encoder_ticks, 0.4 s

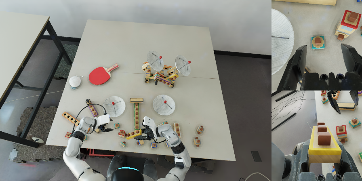R joints -50 -43 19 -9 51 66 60, 251 -14 184, -10 90 -42, 91 -9 -40, 31. L joints -68 64 -84 33 -58 -5 -62, 326 145 78, 15 -72 -68, -97 -23 2, 57. Camera 65 -12 1050, 47 2 -88, 6 -100 1
1482,1555,2260,1946,2627,2803,2733,31,1277,2774,1088,2421,1383,1991,1345,57

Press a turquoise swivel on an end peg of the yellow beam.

1482,1555,2260,1946,2627,2803,2733,0,1283,2757,1077,2427,1392,2016,1391,58
